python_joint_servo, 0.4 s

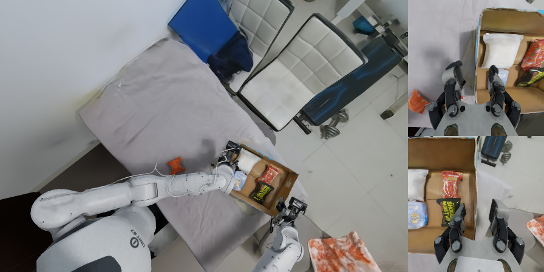R joints -11 -50 6 -40 -13 -22 31, 669 -362 119, 62 28 -73, 41 -91 0, 55. L joints 31 -115 -70 -40 83 55 -64, 577 -23 114, 42 8 -91, 41 -91 10, 55. Camera 498 86 1146, 5 7 -100, 78 -62 -1
right.servo_j([-0.188, -0.875, 0.108, -0.695, -0.219, -0.389, 0.546])
right.gripper.move(0.055)
left.servo_j([0.539, -2.010, -1.218, -0.705, 1.442, 0.967, -1.118])
left.gripper.move(0.055)

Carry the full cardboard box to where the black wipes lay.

right.servo_j([-0.216, -0.918, 0.096, -0.623, -0.234, -0.404, 0.507])
right.gripper.move(0.013)
left.servo_j([0.549, -2.025, -1.256, -0.637, 1.398, 0.938, -1.011])
left.gripper.move(0.013)
